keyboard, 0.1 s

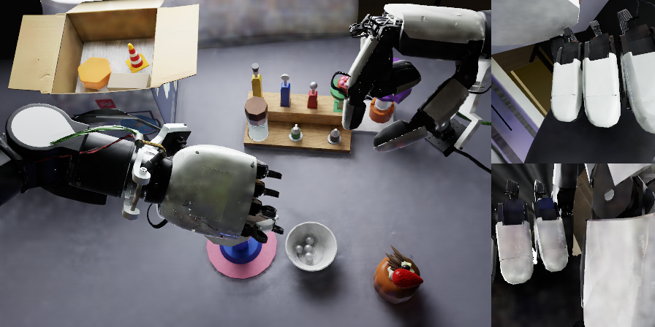R 87 446 271, -54 1 -84, 79 35 -50, 18, tips 40 93 67, 43 49 71, 22 73 5, 37 71 -9, 48 71 -25. L -60 586 253, 4 96 -26, 97 -11 -23, 81, tips 40 -126 73, 41 -19 78, 22 -72 11, 34 -72 -3, 47 -70 -18. Camera 712, -7 88 47, 100 8 0

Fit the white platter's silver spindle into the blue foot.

R> z6 L> f4 k4 q1 j1 x13
